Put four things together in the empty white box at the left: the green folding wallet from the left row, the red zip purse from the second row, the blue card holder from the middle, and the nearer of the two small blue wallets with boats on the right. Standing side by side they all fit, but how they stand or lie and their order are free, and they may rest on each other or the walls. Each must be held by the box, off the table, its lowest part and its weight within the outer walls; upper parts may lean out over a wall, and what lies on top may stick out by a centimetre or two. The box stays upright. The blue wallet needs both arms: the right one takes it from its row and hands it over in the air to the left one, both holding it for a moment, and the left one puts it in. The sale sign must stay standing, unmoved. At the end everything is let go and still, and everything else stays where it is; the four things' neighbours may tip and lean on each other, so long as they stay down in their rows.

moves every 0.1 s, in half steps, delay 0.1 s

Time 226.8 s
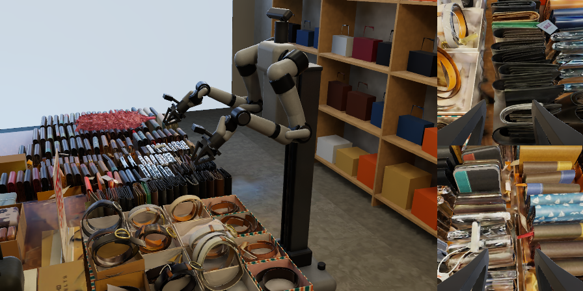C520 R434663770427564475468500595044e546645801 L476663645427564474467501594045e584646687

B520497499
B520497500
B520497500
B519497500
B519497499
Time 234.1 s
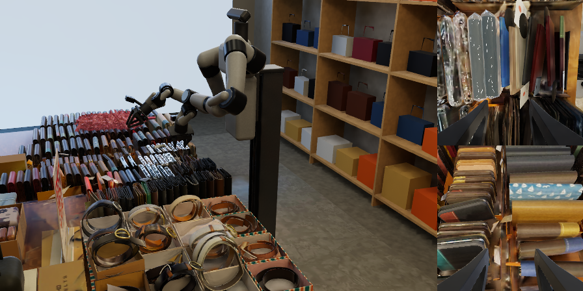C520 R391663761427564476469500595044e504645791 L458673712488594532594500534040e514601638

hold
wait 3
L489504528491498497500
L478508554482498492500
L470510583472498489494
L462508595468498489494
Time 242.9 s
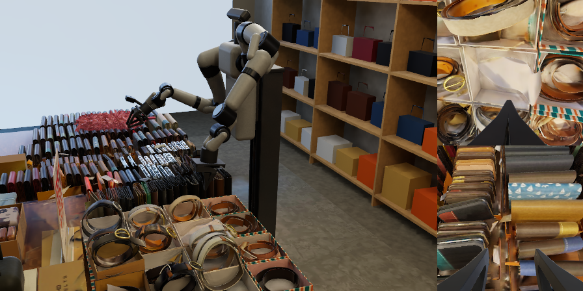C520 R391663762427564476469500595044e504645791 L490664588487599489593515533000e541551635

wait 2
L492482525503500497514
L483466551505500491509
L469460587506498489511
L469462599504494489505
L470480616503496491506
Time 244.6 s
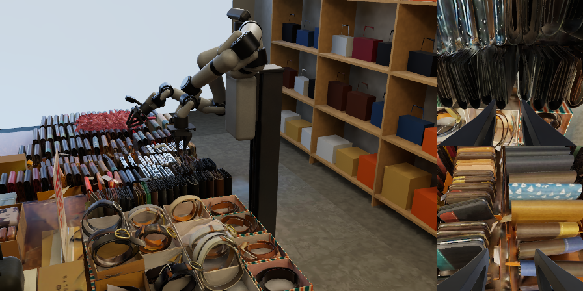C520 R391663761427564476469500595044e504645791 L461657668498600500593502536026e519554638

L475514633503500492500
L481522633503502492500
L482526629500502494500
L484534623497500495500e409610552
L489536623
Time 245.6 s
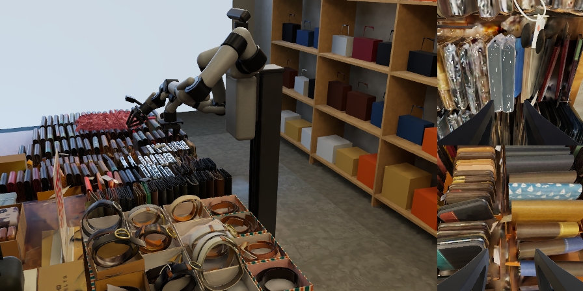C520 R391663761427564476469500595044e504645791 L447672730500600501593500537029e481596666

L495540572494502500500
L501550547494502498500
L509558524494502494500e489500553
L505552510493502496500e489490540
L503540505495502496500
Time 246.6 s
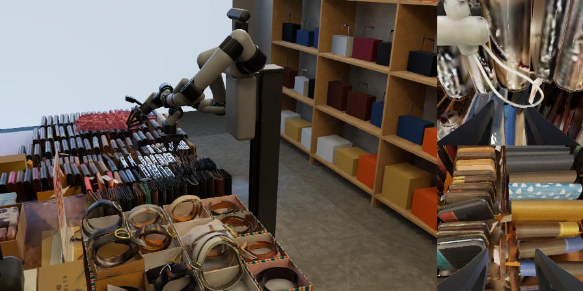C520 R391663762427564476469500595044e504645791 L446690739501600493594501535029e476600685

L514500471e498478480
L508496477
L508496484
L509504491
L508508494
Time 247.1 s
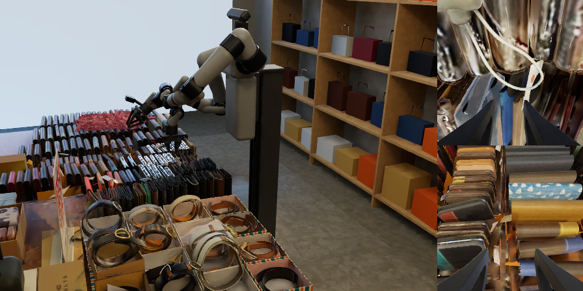C520 R391663762427564476469500595044e504645791 L447690735501600493594501535029e476598682

L506516500
L503524503
L504528506e497502522
L508528509e499502523
L507516504
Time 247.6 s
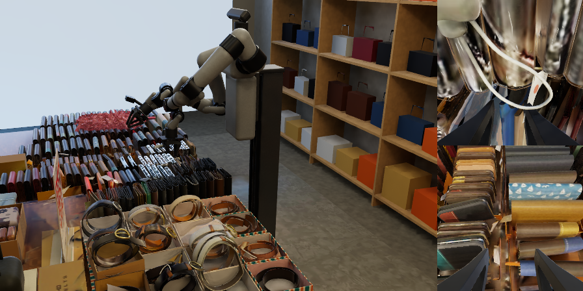C520 R391663762427564476469500595044e504645791 L446695736499600492594503535029e476599684

L511508504
L512504502
L512504502
L513504500
L511502499
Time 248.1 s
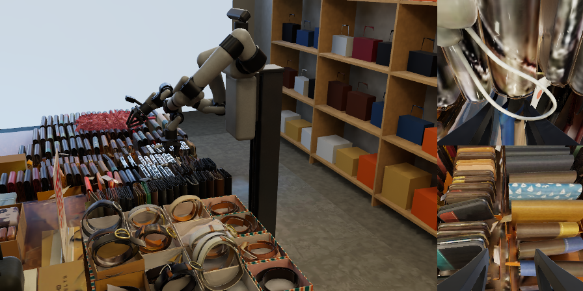C520 R391663762427564476469500595044e504645791 L446696736500600493594502535029e475599686

L508500501
L506500502
L504500501
L504500501
hold
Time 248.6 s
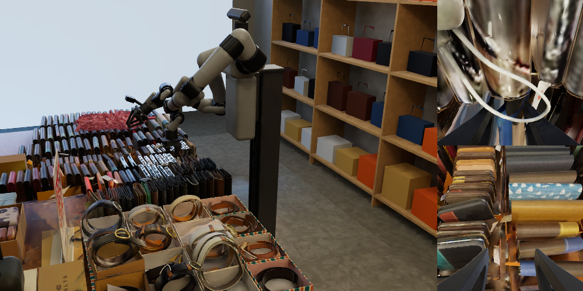C520 R391663762427564476469500595044e504645791 L447696736501600493594501535029e476599686

hold
hold
L499498502
L496498507
L496498505
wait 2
L499498497
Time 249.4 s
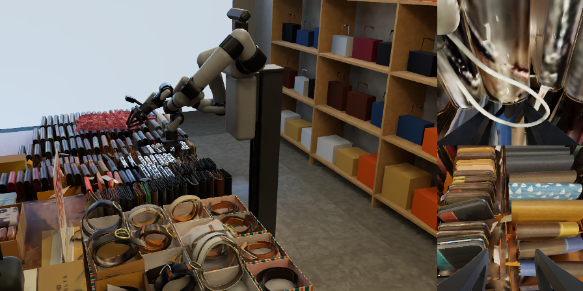C520 R391663762427564476469500595044e504645791 L447697736502600493593500536029e476599686

L499498497
L499496497
L498496499
L497496501
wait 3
L498498499500500500482
L498498499500500500482
L498498499500500500490
hold
hold
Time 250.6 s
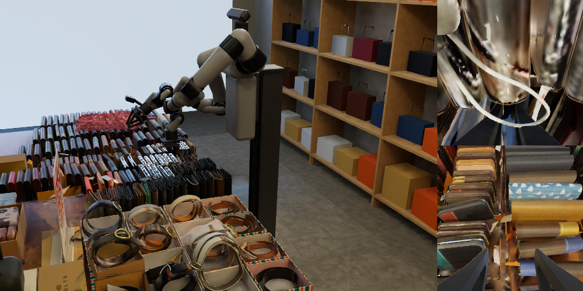C520 R391663762427564476469500595044e504645791 L447697736502600493593500536012e475599686

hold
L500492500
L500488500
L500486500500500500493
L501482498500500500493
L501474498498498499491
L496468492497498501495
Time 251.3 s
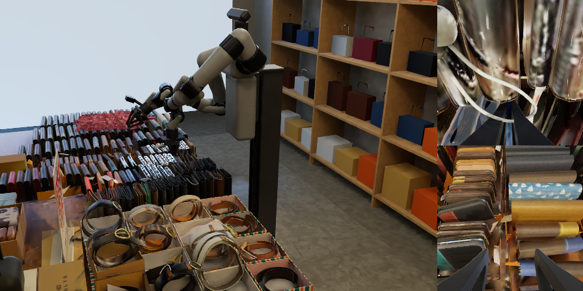C520 R391663762427564476469500595044e504645791 L448694738502600494594500535005e475598686

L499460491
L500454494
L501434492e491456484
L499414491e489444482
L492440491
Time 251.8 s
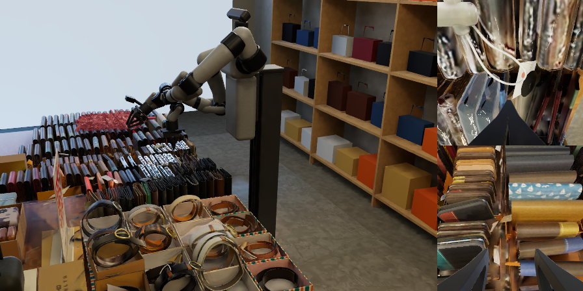C520 R391663762427564476469500595044e504645791 L448680739503600495593499536000e474593683

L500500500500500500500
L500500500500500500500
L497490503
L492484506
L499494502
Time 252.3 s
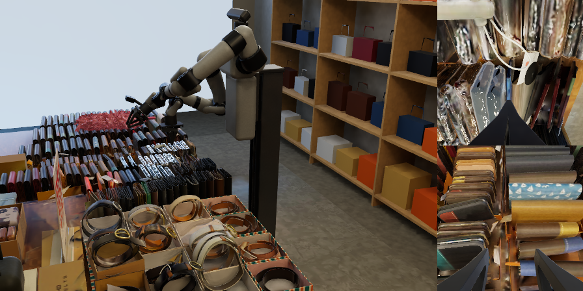C520 R391663762427564476469500595044e504645791 L447678737502600494593500536000e473590682

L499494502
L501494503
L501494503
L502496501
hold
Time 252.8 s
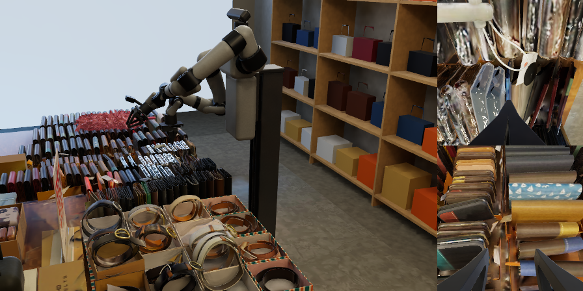C520 R391663762427564476469500595044e504645791 L447678738502600495593500536000e473590682

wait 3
L500498500500500500526
L500498500500500500526
L500498500500500500519
hold
hold
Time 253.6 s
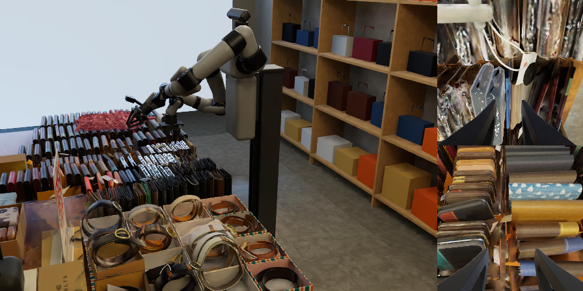C520 R391663762427564476469500595044e504645791 L447678738502600495593500536025e473590682

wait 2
L498522499
L498546499498500499500
L498560499498500499500
L502554513
L499544516
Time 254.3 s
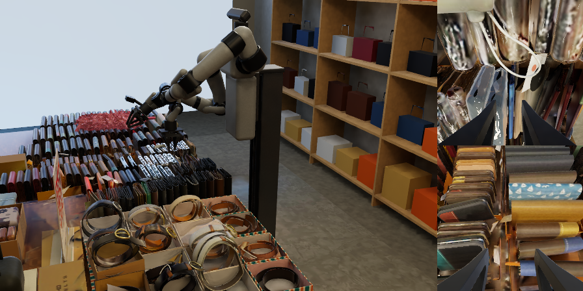C520 R391663762427564476469500595044e504645791 L447687736502600491593501536025e474593685

L498542512e501512523
L501536509e502510520
L502530507
L504518501
L505510491
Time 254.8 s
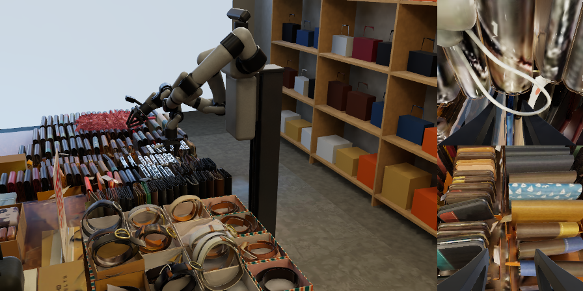C520 R391663762427564476469500595044e504645791 L447695736502600492593501536025e474596688

L502504494
hold
hold
L499502504
hold
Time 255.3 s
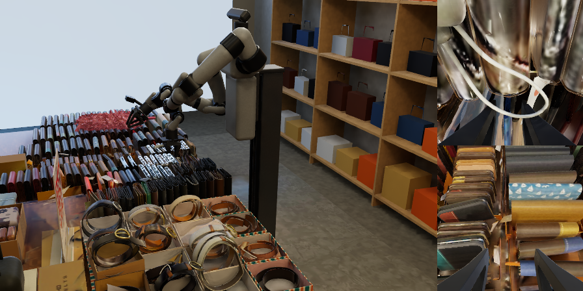C520 R391663762427564476469500595044e504645791 L447695736502600493593501536025e474596687

hold
hold
L500498500498500499475
L500498500498500499475
L501498498498500499488
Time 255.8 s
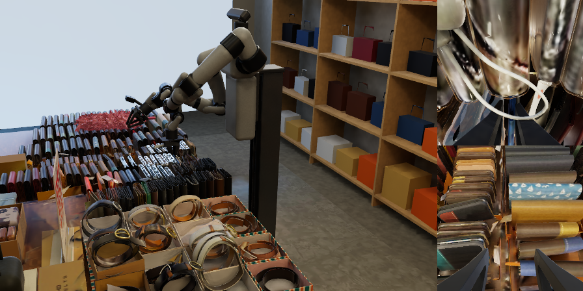C520 R391663762427564476469500595044e504645791 L447696736502600494594500535008e474596687

hold
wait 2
L501490498
L501480498
L500466500
L501458498
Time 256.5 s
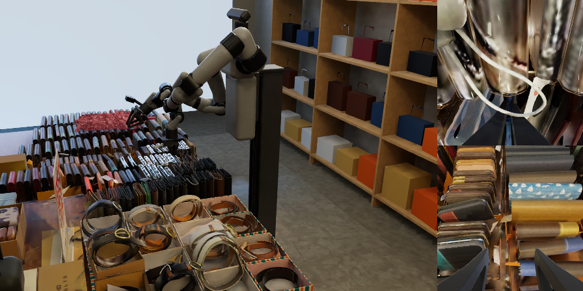C520 R391663762427564476469500595044e504645791 L448693737502600494594500535004e474594686

L499448496
L500438494
L502420488502500501497
L503408480504500499497
L508406446509500499497
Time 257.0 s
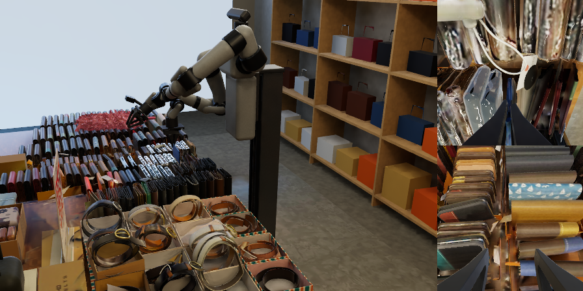C520 R391663762427564476469500595044e504645791 L449677737503600497594498535004e475585678

L511408422513500498497e530398404
L511432390508496496497e547396404
L500448374
L505462369
L507464370
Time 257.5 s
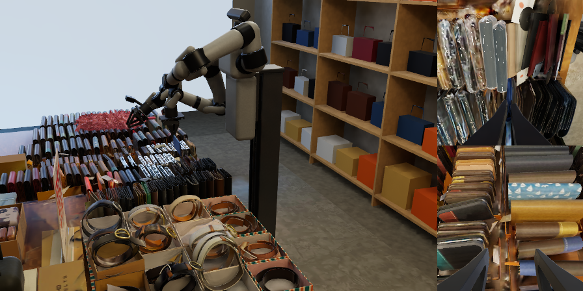C520 R391663762427564476469500595044e504645791 L452662714506600502594494535004e483566660

L510466373
L517470373
L526478376501500504497e597450450
L532482378497502508497e599460455
L543490382497502508497
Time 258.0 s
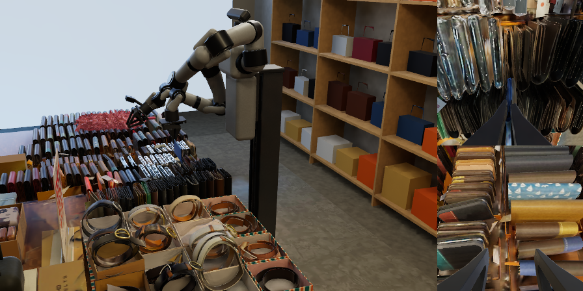C520 R391663762427564476469500595044e504645791 L458657677503600500594497534004e507549645

L545492382497500508497
L539488382497500509497
L539490382497502509497
L540492378497500509497
L543492377496500507497
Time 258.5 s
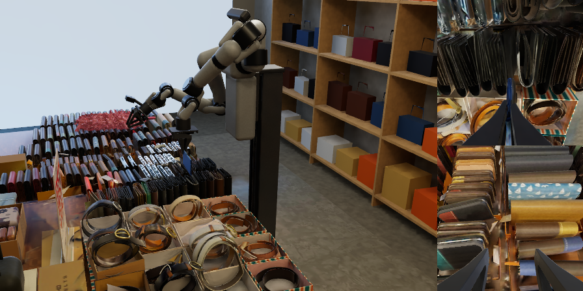C520 R391663762427564476469500595044e504645791 L468657650498600497595503533004e527544640

L542492379496500507497
L541492381497502509497e574508493
L543494382497502508497e568514493
L554502381498498506497
L558504382496500505497
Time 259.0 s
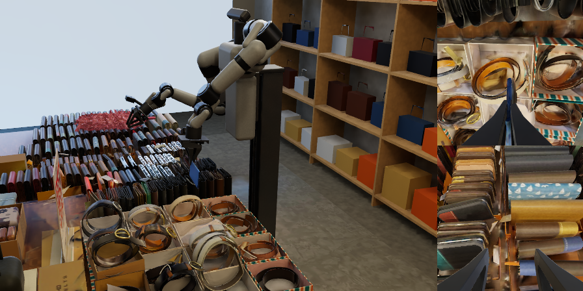C520 R391663762427564476469500595044e504645791 L479655618491599492594511531004e544544639

L549500384496502507497
L537502394496502507497
L531506405497502508497
L519532447
L509554480
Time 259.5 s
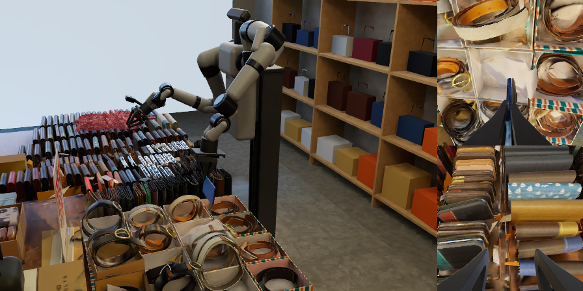C520 R391663762427564476469500595044e504645791 L493658587488598487593516532004e545548637

L495542509
L485514514
L484494503
L487492502
L486494504
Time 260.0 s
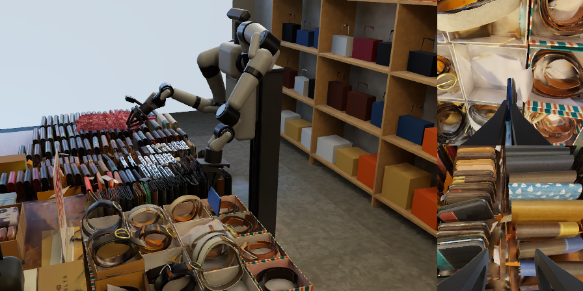C520 R391663762427564476469500595044e504645791 L494664588489599489594514532004e542551636

L486494504
L491494503
L495496503
L495498503
hold
